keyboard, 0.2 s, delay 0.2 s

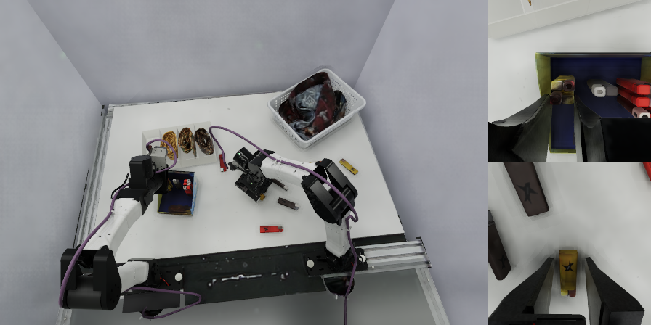R 39 973 399, -13 99 9, -63 -1 -78, 40. L -306 901 422, 4 71 70, 100 1 -7, 23. Camera 987, -1 87 48, 100 2 0

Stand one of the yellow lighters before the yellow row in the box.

R> x28 L> f4 s1 k1 z15
